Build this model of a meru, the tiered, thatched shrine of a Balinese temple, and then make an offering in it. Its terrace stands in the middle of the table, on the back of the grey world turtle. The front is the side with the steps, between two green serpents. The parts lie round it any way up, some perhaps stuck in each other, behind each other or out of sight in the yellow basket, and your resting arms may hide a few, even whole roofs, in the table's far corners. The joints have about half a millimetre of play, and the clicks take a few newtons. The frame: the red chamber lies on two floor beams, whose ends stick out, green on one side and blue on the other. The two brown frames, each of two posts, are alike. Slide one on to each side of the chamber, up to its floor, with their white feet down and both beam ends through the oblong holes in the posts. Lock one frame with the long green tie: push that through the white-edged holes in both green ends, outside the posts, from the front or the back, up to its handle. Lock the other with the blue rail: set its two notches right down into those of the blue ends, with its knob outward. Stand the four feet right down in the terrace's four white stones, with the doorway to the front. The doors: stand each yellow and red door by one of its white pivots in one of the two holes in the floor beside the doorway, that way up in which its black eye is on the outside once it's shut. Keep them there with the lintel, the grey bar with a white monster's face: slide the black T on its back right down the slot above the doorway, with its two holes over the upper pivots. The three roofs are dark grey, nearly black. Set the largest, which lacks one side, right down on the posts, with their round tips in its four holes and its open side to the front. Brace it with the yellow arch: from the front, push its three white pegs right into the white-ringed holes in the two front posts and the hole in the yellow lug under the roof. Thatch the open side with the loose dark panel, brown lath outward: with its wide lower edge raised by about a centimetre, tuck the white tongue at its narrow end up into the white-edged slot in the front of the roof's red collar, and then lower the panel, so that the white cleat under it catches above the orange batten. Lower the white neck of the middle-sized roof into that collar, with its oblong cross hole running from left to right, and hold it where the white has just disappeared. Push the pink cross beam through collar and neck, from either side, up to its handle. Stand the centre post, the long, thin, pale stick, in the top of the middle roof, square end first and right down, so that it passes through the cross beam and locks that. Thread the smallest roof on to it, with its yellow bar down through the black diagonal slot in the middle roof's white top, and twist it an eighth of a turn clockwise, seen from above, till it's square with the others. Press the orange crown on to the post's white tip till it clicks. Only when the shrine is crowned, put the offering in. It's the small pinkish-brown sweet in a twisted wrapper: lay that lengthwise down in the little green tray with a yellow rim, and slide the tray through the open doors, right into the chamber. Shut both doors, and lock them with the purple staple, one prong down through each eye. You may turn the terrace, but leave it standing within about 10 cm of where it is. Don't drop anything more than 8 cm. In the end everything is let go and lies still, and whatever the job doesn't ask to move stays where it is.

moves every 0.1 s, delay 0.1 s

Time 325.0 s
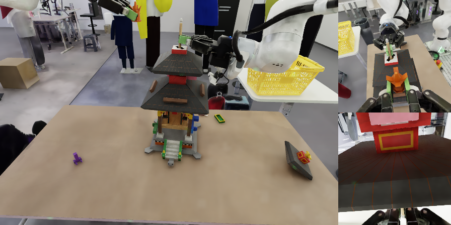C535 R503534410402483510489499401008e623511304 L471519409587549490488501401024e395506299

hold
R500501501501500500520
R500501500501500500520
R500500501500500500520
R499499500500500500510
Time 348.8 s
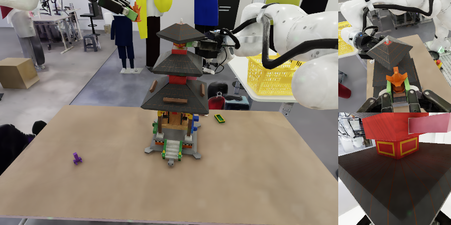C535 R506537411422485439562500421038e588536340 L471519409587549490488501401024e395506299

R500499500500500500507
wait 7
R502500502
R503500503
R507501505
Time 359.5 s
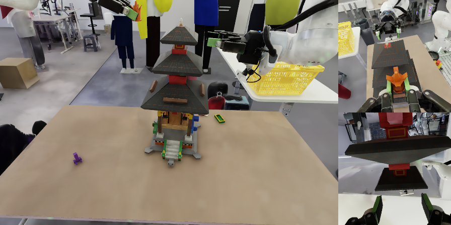C535 R524533407401494514486502401067e604503284 L472518409587549490487502401024e396506299

R506509500512495496468 L522481501
R507511500512494496478 L530481501
R507510500512494496488 L532485501
R505508500510495497500 L529488501
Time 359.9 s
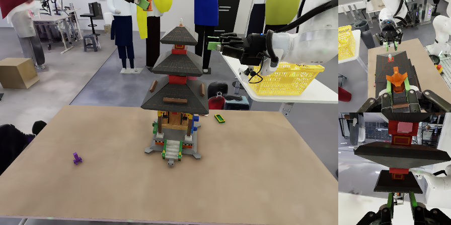C535 R526537406400498505494521402030e604504288 L484511409587549489487501401024e401507302

R505509501509496497500 L530493502
R505510501510496497500 L532498502
R505508501509496497500 L531502502
R506511502511494497500 L528505502501500500490
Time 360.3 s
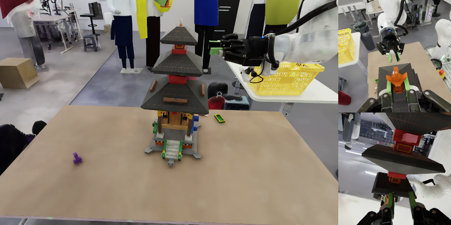C535 R528541406400502500501534406030e603504292 L497510409586549489487501401024e407508305

R507515502515493495500 L525508501
R508518504517492495500 L521510501
R507517503517492495500 L516509501
R506516504516492495500 L505503501
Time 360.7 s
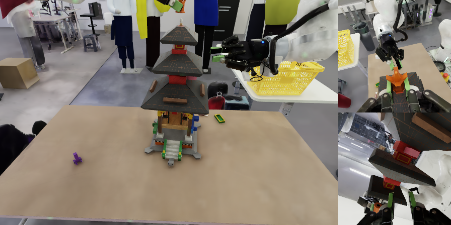C535 R531548406401511491513555417030e602506298 L505513409586549489487502401024e411509306

R507516505516492496500
R507516505516492496500
R507517505516492496500
R506516505517492496500
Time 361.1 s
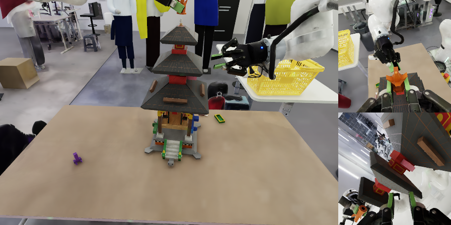C535 R533555408403520485525572435030e600508304 L505513409586549489487502401024e411509306

R505515506517492496500
R505515506515492497500
R505514506515492497500
R506515507515491497500
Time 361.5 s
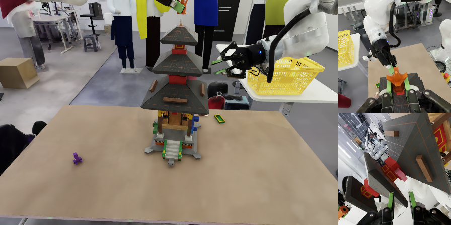C535 R535561410407529480535583457030e599510309 L505513409586549489487502401024e411509306

R506515507516491497500
R506516508516491497500
R506517508516491497500
R506517510516491497500
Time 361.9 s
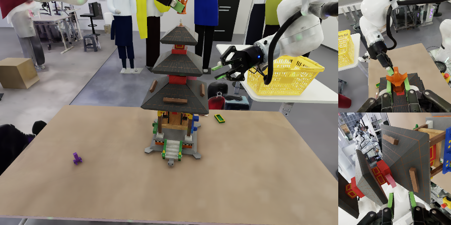C535 R538568413411539476543589483030e598512313 L505513409586549489487502401024e411509306

R506518511516491497500
R507519511517491496500
R507519511517491496500
R506520511516491497500
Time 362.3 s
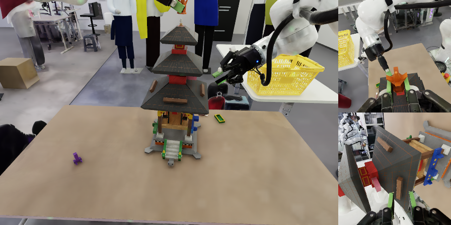C535 R541575417417550476549587512030e597514317 L505513409586549489487502401024e411509306

R506522512515491497500
R506522513514491497500
R505519513513492497500
R505521513513492497500
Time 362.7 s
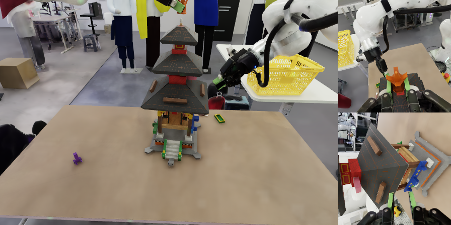C535 R543584422422558478549579536030e595517321 L505513409586549490487502401024e411509306

R506524514514492497500
R506526516514492496500
R506526517515492496500
R505528518515491496500
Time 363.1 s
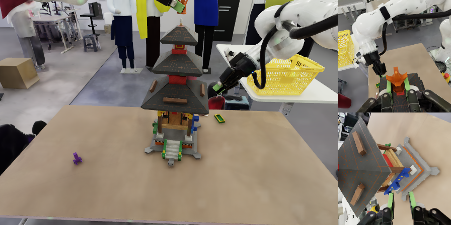C535 R546594429428567482548566558030e594519324 L505513409586549490487502401024e411509306

R505530518515491497500
R504531520515491496500
R504531520516491496500
R502530520516491496500
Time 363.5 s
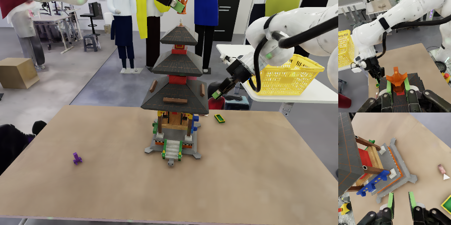C535 R548606437434574489542548577030e592522328 L505513409586549490487502401024e411509306

R501531520515491497500
R500531519514492497500
R499529519514492497500
R497525517514493497500
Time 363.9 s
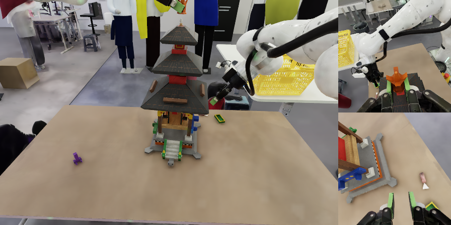C535 R548619445439579498533527590030e590526332 L505513409586549490487502401024e411509306

R496522515512494498500
R496519511510495499500
R497516509508496499500
R498513508506497499500
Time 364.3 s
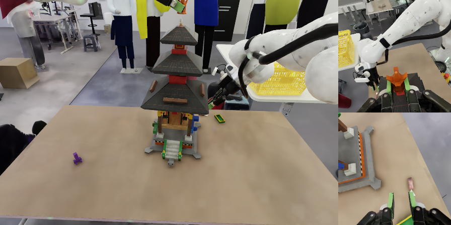C535 R547626450442581506526512596030e588529334 L505513409586549490487502401024e411509306

R497510507505497499500
R497508506504498500500
R497507505504498500500
R498506504503498500500
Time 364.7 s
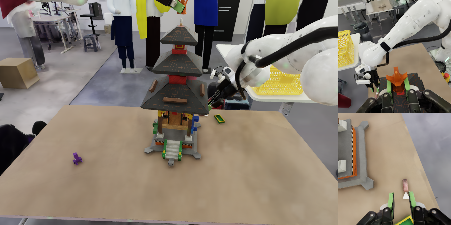C535 R546629452443581509523505597030e587530335 L505513409586549490487502401024e411509306

R498507503503499500500
R498507504503499500500
R498507504503499500500
R498504502
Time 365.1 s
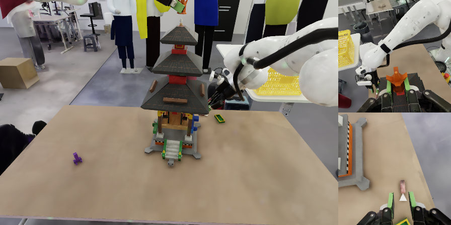C535 R546631453444582512521500598030e587531335 L505513409586549490487502401024e411509306

R499502501
hold
hold
hold
hold
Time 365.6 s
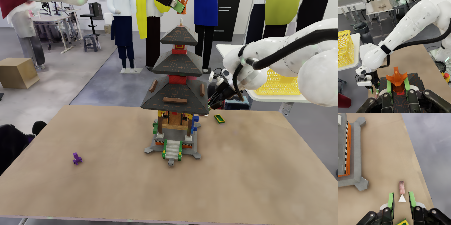C535 R546632453443581512521500598030e587531336 L505513409586549490487502401024e411509306

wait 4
L500501500
L500502500
L499505500499500499490
L499506500499500498490
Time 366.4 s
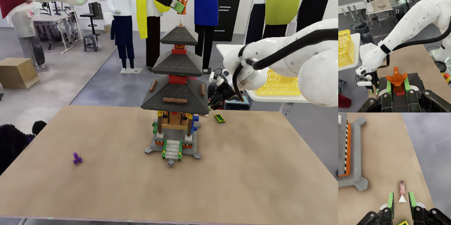C535 R546632453443581512521500598030e587531336 L505514410586549489487501401024e411509306

L500506500
L500504499499500498490
L501503499
L500503500
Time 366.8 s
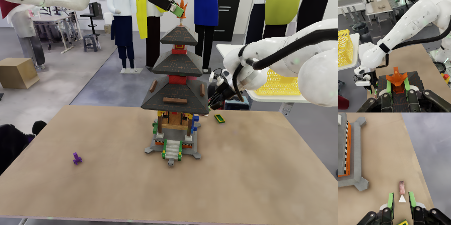C535 R546632453443581512521500598030e587531336 L505517409587548488487500401024e410509306

L500503500
L500503500
L501503499
L501502499
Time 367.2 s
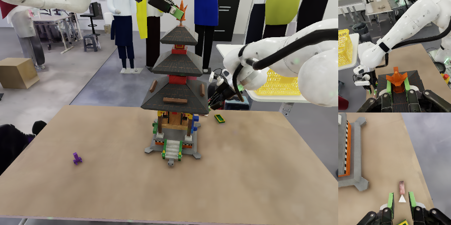C535 R546632453443581512521500598030e587531336 L505518410587547488487500401024e410509305

L500502500
L500501500
hold
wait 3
L500501500
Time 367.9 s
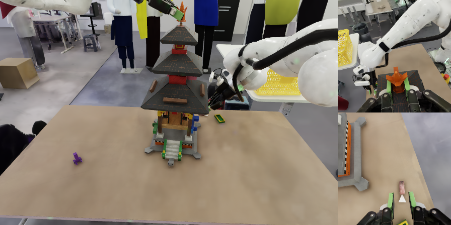C535 R546632453443581512521500598030e587531336 L505518410587547488487500401024e410509305

L500502500
L500503500
L500503500
L500504500
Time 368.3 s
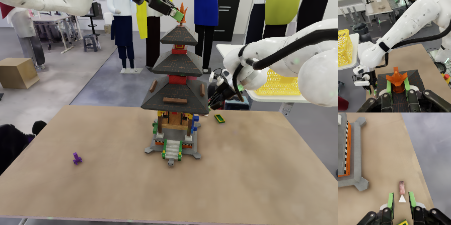C535 R546632453443581512521500598030e587531336 L505519410588547488487500401024e410508305

L500504500
L500505500
L500506500
L500506500
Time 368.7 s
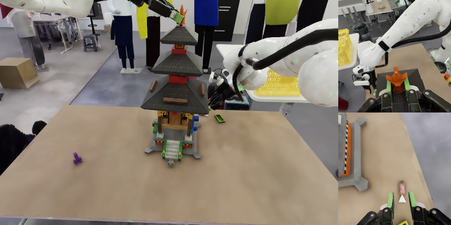C535 R546632453443581512521500598030e587531336 L505521410588547488487500401024e409508305

L500505500
L500504500
L500503500
L500503500
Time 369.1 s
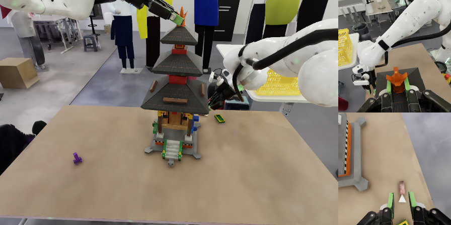C535 R546632453443581512521500598030e587531336 L505522410588546489487501401024e409508305

L500503500
L500503500
L500503500
L500503500
L500503500
L500503500
L500503500
L500503500
L500503500
L500503500
L500503500
L500503500
L500502500
L500501500
L500501500500500500523
L500501500500500500523
L500501500500500500523
L500500500500500500515
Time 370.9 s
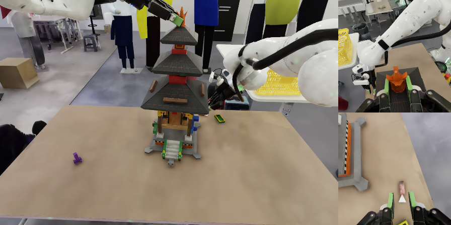C535 R546632453443581512521500598030e587531336 L505523409587547488487500401040e409508304

L500495500500500499506
L500497500
hold
hold
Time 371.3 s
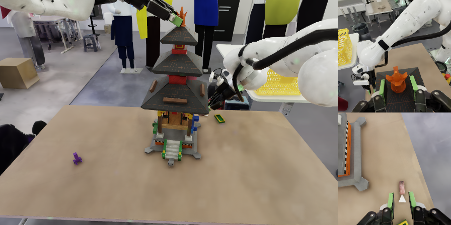C535 R546632453443581512521500598030e587531336 L505522409588547488487500401046e409508305

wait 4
R497504501500501500500 L497498501
R495508502500503500500 L494496501
R492512503500504499500 L488493501
R492512503500504499500 L487492501
